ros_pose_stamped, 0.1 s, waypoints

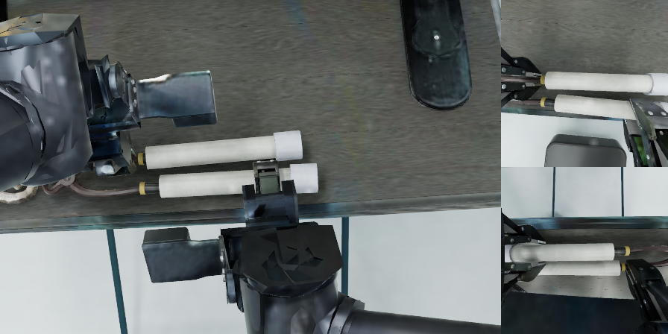R 495 -28 42, 74 0 -68, 68 3 74, 26. L 534 138 42, 8 -9 -99, -100 -4 -7, 9. Camera 142 11 925, 39 -2 -92, -6 -100 0
right_pose: {position: {x: 0.4947, y: -0.0279, z: 0.0423}, orientation: {x: 0.637, y: 0.657, z: 0.281, w: 0.288}}
right_gripper: {position: 0.0263}
left_pose: {position: {x: 0.5338, y: 0.1383, z: 0.0416}, orientation: {x: 0.719, y: -0.692, z: 0.061, w: 0.007}}
left_gripper: {position: 0.0088}

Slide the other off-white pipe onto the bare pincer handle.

right_pose: {position: {x: 0.4944, y: -0.0164, z: 0.0402}, orientation: {x: 0.639, y: 0.655, z: 0.283, w: 0.285}}
right_gripper: {position: 0.0000}
left_pose: {position: {x: 0.5337, y: 0.1379, z: 0.0410}, orientation: {x: 0.720, y: -0.691, z: 0.061, w: 0.008}}
left_gripper: {position: 0.0000}
